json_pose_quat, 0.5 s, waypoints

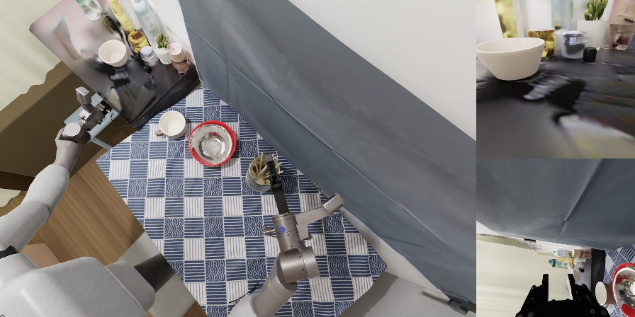R 569 -72 397, 56 83 0, 13 -9 -99, 29. L 476 615 63, 98 10 -15, 10 -99 0, 5. Camera 415 -104 997, 17 15 -97, 67 -75 0
{"right": {"position": [0.569, -0.072, 0.397], "rotation": [0.658, -0.689, 0.153, -0.260], "gripper": 0.029}, "left": {"position": [0.476, 0.615, 0.063], "rotation": [0.035, -0.756, -0.039, -0.653], "gripper": 0.005}}

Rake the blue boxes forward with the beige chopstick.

{"left": {"position": [0.437, 0.617, 0.063], "rotation": [0.034, -0.758, -0.041, -0.651], "gripper": 0.000}}
